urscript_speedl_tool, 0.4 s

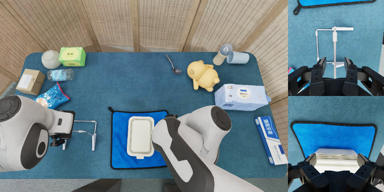R 88 730 101, -35 94 0, 2 0 -100, 85. L -317 691 111, 0 100 0, -3 0 -100, 38. Camera 849, 0 93 36, 100 0 0

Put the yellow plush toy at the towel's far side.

speedl(in_tool([0.060, -0.083, -0.024, 0.06, 0.17, -0.39]), a=5) # right
rq_move(37) # right
speedl(in_tool([0.000, 0.000, -0.118, 0.00, 0.00, 0.00]), a=5) # left
rq_move(139) # left
